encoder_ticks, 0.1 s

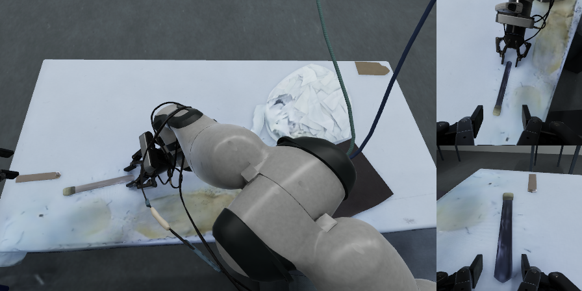R joints 47 51 -11 -100 99 123 -143, 452 241 13, -19 83 -52, 98 22 -1, 54. L joints -23 -41 51 -147 4 120 84, 377 424 302, 19 -43 -88, -91 -42 1, 55. Camera 116 24 877, 46 -8 -89, -6 -100 7
2581,2625,1919,916,3170,3447,425,54,1792,1583,2633,375,2090,3416,3004,55

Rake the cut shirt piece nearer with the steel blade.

2580,2624,1920,914,3170,3447,424,14,1792,1583,2633,375,2090,3416,3004,54
